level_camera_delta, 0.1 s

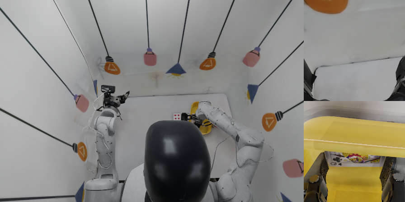R 293 1242 444, -2 100 0, 15 0 99, 77. L -221 919 536, 12 26 96, 99 -2 -12, 120. Camera 1258, -2 89 45, 100 2 0

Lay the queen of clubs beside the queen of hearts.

R500497502501500500498
